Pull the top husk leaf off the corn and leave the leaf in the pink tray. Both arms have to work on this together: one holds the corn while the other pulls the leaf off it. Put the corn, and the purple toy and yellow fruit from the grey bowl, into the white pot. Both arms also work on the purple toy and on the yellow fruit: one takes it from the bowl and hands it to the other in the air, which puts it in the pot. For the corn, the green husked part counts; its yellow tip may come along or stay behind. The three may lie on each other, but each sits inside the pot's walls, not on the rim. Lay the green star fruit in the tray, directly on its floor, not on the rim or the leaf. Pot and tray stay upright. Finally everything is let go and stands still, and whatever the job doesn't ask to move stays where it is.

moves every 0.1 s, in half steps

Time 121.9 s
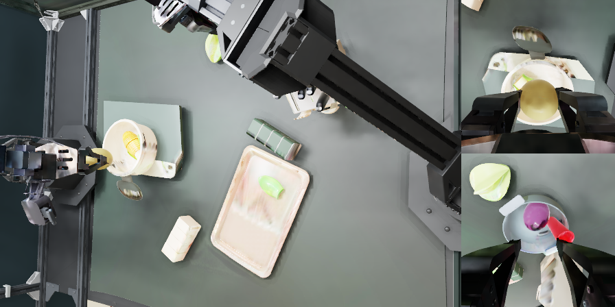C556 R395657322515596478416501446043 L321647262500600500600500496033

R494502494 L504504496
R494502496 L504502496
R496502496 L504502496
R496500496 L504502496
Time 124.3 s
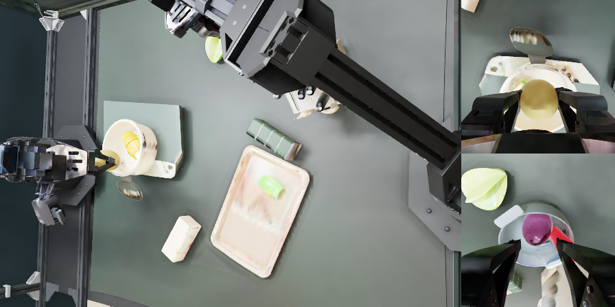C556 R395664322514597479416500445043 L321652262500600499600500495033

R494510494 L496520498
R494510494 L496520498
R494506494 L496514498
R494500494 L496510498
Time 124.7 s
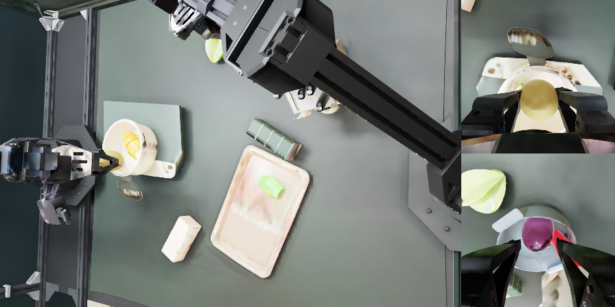C556 R395667322514597479416500445043 L321655262500600499600500494033

R494496496 L496506498
R496494496 L496504498
R496494494
R496494496 L498504498
R496492496 L498502498
R496492496 L496502498
R496492496
R496492496
R496492496 L496502498
R496492496
R496492498
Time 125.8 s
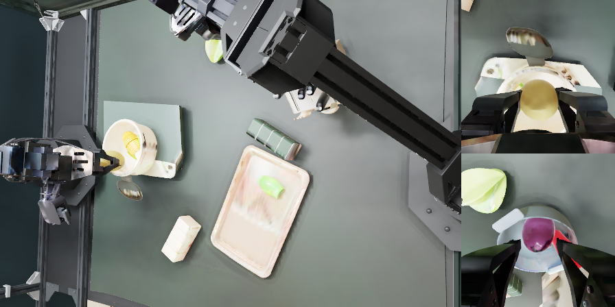C556 R395667321514597478416500445043 L321655262500600499600500495033

R496494498
R496494500
R496494500
R498504500
R498514500
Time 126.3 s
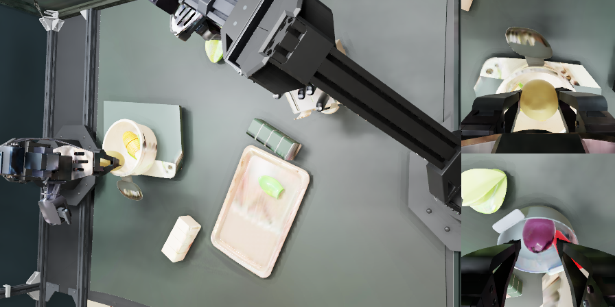C556 R395668321514597478416499445043 L321655262499600499600501495033

R498524500
R500528500
R500522500 L500512500
R502514500 L500524502
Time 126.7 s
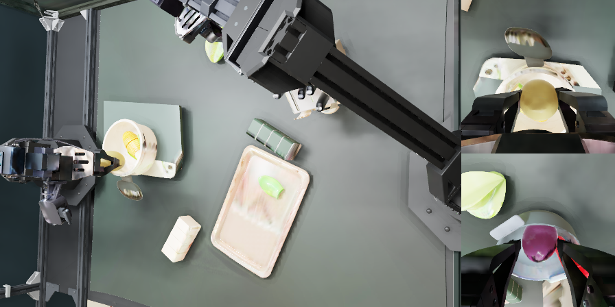C556 R394671321513597479416499445043 L321656262499600499600500495033

R502508500 L502532502
R502508500 L502534500
R502508502500500498495 L500536502
R502508502500500498495 L500536502
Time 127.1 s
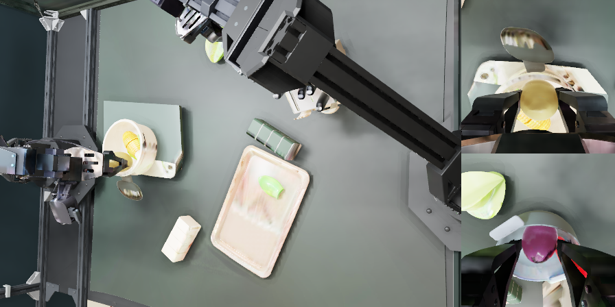C556 R394671321513597479416499445040 L321662261500600499600500494033

R502506502500500498490 L502524502
R500506500500500498490 L500512502
R500504500500500498490 L500506502500498500514
R500504500500500498490 L500504502500498500508
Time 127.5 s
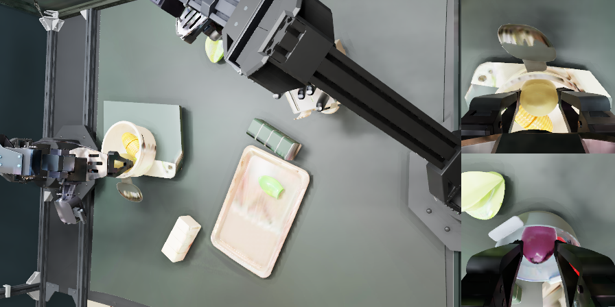C556 R394671321513597479417499445032 L321664261500600499600500495040

R500504500500500498495 L498504502
R500504500500500498495 L498502502
R500504502500500498495
R500504502500500498505
R498474502
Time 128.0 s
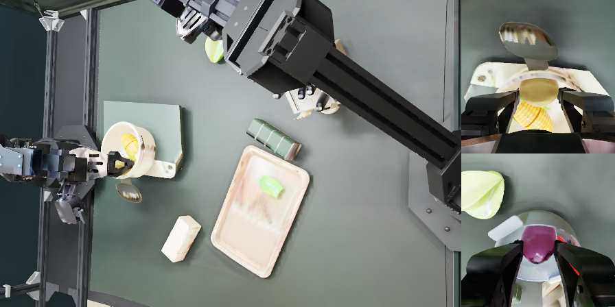C556 R395671321514597478417500445032 L321664261500600499600500495042

R498444502
R496448502
R494434502
R492416502
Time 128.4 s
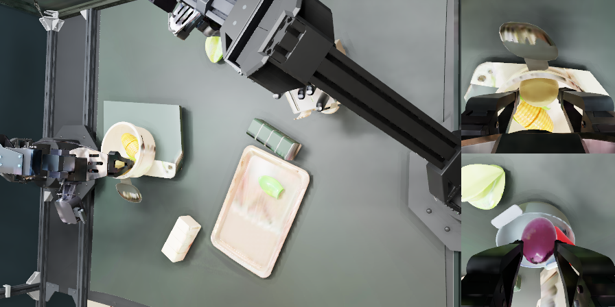C556 R395664321516596477417501445032 L321664261500600499600500495042

R492414500
R492416498516500507500 L502472502
R488418495526498509500 L502444502
R481418481539496510500 L504420502
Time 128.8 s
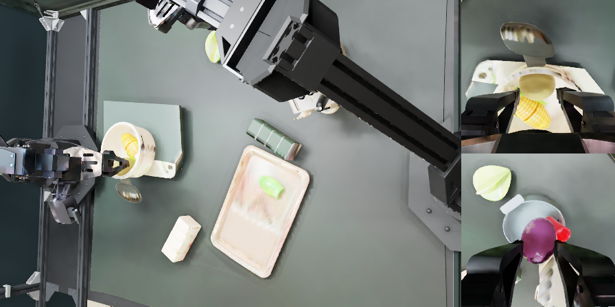C556 R395652322514598486417504445032 L320659262499600500600501495042

R479428469544494508500 L506408500
R472432455546494508500 L508422500488494503500
R467432447546494508500 L508436500478486507500
R467436441544496508500 L512450507473480511500
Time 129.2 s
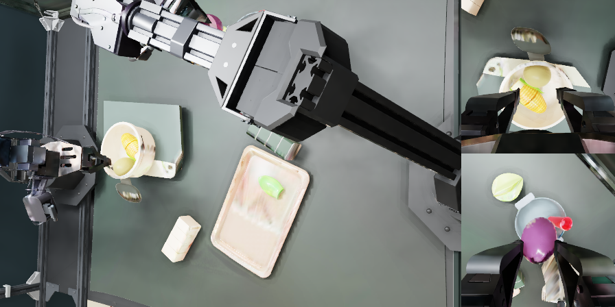C556 R391642315511599509418514445032 L320648262497600494600503499042

R467442439542496508500 L517458511471480513500
R474456455532496506500 L516470509476486509500
R474458455532496506500 L518472509476486507513
R472458451534498506500 L523472511474486509513
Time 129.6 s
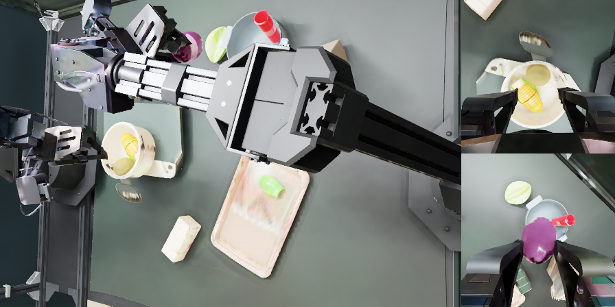C556 R386634305507594532418524448032 L322643264490597476599513510049

R474462449530498505500 L521474513478488507508
R469462441530496507500 L523474517476486507500
R469462441534498506500 L527472519474486509500
R473464447532498504500 L527474521476486507500
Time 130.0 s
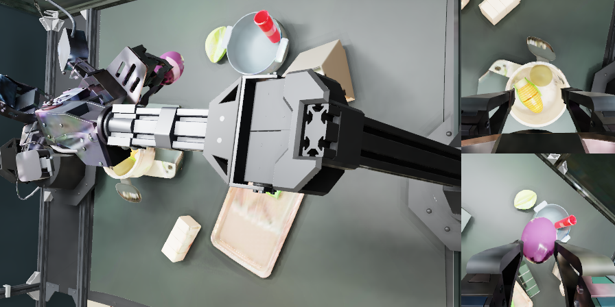C556 R381628295504587549418531451032 L326639267487591462596521517054

R469468441532496504500 L529474523476486507500
R465470438536498506500 L533474524474484509500
R465476446530498505500 L529478523478488507500
R463478440534496504500 L533476524474486507500
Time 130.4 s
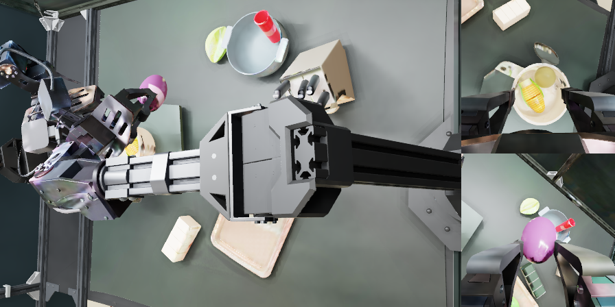C556 R376624285501577564418538456032 L330637272485584448592530523054

R461480440538498506500 L539474528472484509500
R470484451530498507500 L531478525478486505500
R467486445532496506500 L533476524476484507500
R465488446540498508500 L541474530470482509500
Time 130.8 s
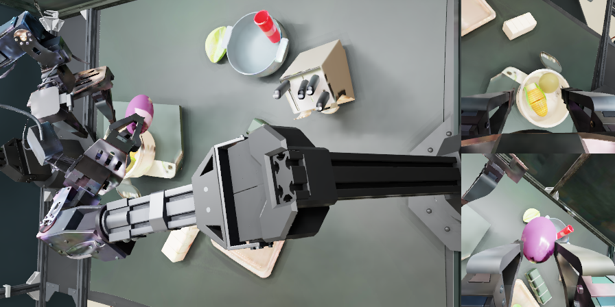C556 R372622276498563577418544462032 L336634276486574435588540527054

R463494440547498510500 L548474536467480512500
R465500438549496510500 L548474538467478512500
R472508449549496510500 L550474536466478510500
R476512463547496510500 L550474534464478510500
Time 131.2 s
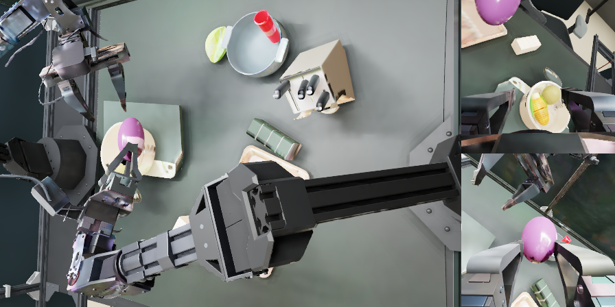C556 R367623267494540591417549473032 L344632283490558419578555529054

R485518477540496506500 L549474530464478510500
R491522486534496504500 L547474528466478510500
R496514490522498505500 L545474522466478508500
R498504492512498503500 L543476520466478508500
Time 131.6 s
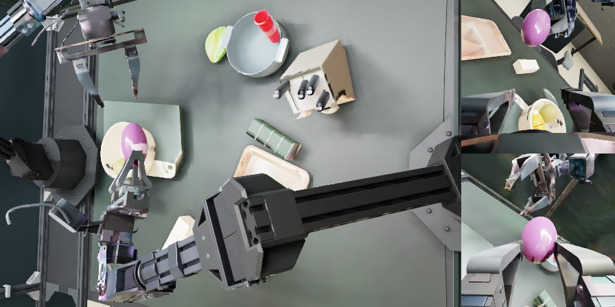C556 R365627266493526596416551480032 L352631287498538408567569527054

R498498492506498504500 L541476514466478508500
R498498490 L539476510466478508500
R498498490 L536476502466478508500
R498498492 L532476496466478508500
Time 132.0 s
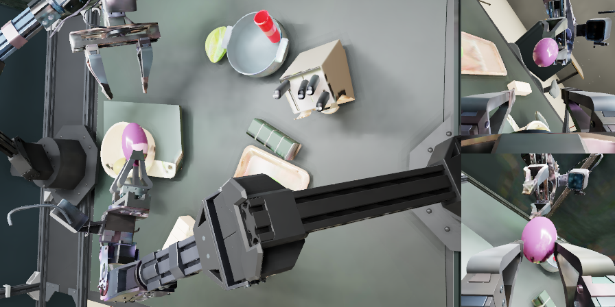C556 R365627266493525597416551481032 L359629289509519402557580521054

R498496492 L525480487466478508500
R498496492 L521482479468478508500
R496496492 L513482483478484503500
R496496492 L507484484488492501500
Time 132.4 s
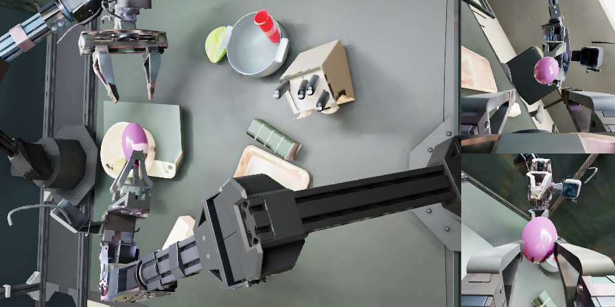C556 R366627266493525597416551481032 L362629286520503402549587513054

R498498490 L505482482494496496500
R496496490 L503480480496498496500
R496496492 L503478476
R498498492 L503476474500500494500
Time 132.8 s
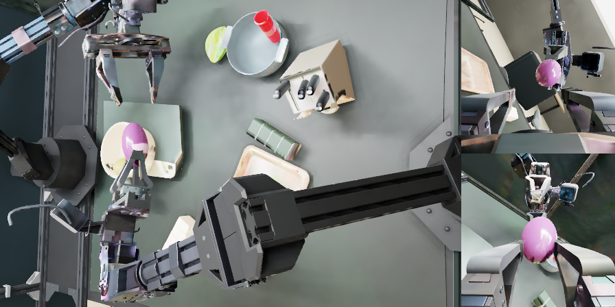C556 R366627266493525597416551481032 L363630285522500403546588511054

R498498492 L503474474500498494500
R496496492 L503472478500500492500
R498496492 L499472484500500492500
R498496492 L499472488502502492500
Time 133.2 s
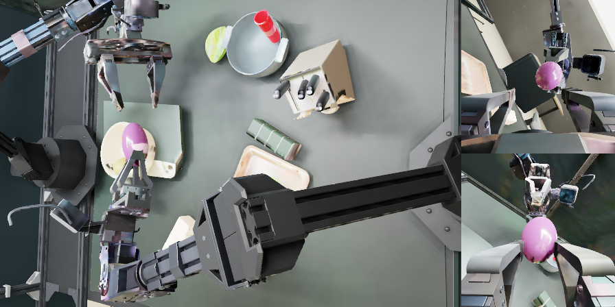C556 R366627266493525597416551481032 L363630283523499403545589510054

R496496492 L498474492502502492500
R496496492 L498472492504502492500
R496496490 L498474492504502492500
R496496492 L498472492504502492500
R496496492 L498472492504502490500
R498498492 L498472492504502490500
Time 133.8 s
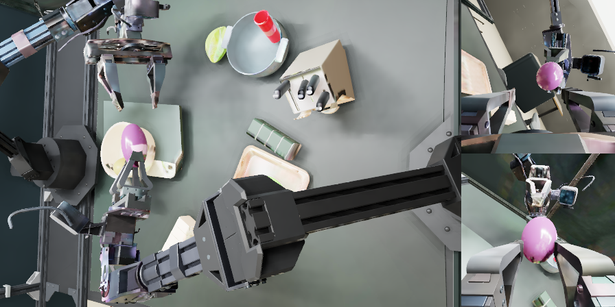C556 R365627265492524597416551481032 L363630283523499403545589510054

R500498494 L498474492504502490500
L498472492504502490500
L498472492504502490500
L498472492504502490500
L498474492504502490500
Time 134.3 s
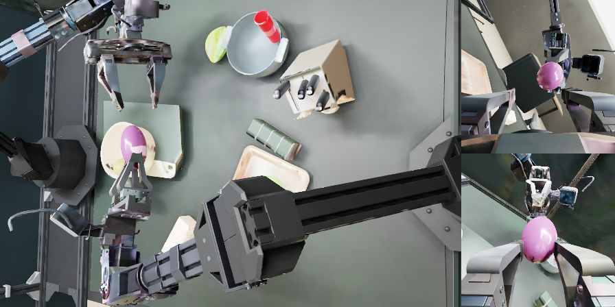C556 R365626265492523597416550481032 L363630283523499403545589510054

L499462476504502490500
L502458462502500492500
L502454452502500494500
L502456450
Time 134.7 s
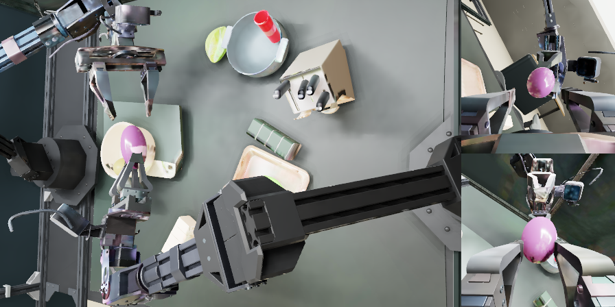C556 R365626265492523597416550481032 L364625277524500403547588511054

L500466466
L499478482
L498484492
L498486494
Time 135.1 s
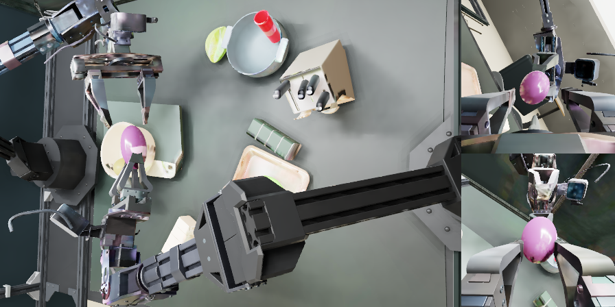C556 R365626265492523597416550481032 L364624275523500403547588511054

L498486494
L498486494
L498486496
L498486496
L498486496
L498486496
L498486496
L498488496
L498492496
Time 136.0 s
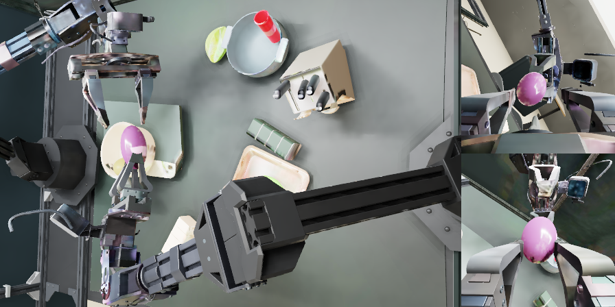C556 R365626265492523597416550481032 L364622274524500403548587511054

L498496496
L500496496
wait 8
L500506500
L502512500
L502518498
L504522498
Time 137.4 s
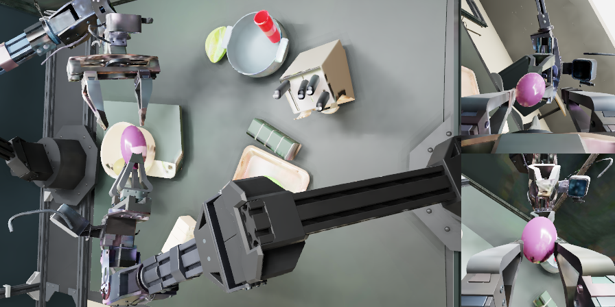C556 R365626265492523597416550481032 L364622274523500403549586512054

L504524498
L504522498
L502520500
L502518502
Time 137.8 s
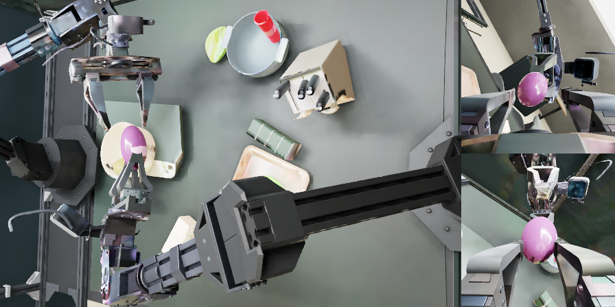C556 R365626265492523597416550481032 L364623273523500403549586512054

L502518502
L502516502
L502516502
L502516502
L502516502
L502510500
L502506500
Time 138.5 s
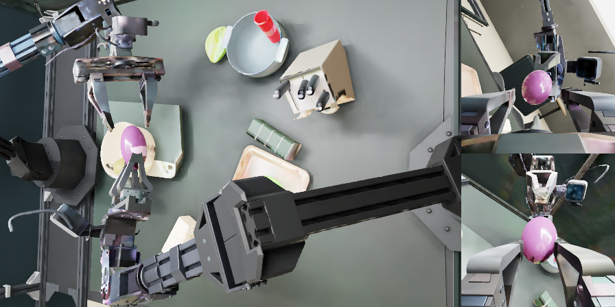C556 R365626265492523597416550481032 L364625273523500403549587511054

hold
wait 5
L501498488
L503498480
L505498474
